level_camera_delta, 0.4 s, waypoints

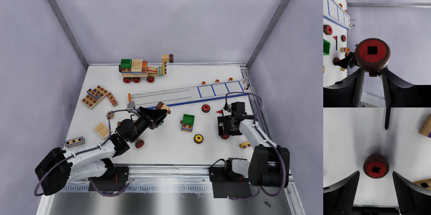R 337 925 381, 0 95 32, 100 -1 2, 66. L -6 710 396, 66 -2 76, -1 -100 -1, 31. Camera 960, -2 86 51, 100 2 0

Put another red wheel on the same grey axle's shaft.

R500514508502500500501 L500500500500500500469
